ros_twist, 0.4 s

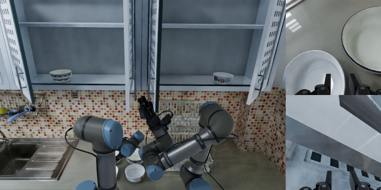R 187 8 652, 28 47 84, 85 -52 0, 31. L 356 202 93, 16 59 -79, 82 -52 -22, 32. Camera -774 10 1057, 93 -1 -37, -1 -100 0

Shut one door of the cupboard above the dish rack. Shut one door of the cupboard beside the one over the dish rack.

right_twist: {linear: {x: 0.000, y: 0.000, z: 0.000}, angular: {x: 0.00, y: 0.00, z: 0.00}}
right_gripper: {position: 0.031}
left_twist: {linear: {x: -0.001, y: -0.002, z: 0.010}, angular: {x: 0.00, y: 0.00, z: 0.00}}
left_gripper: {position: 0.031}
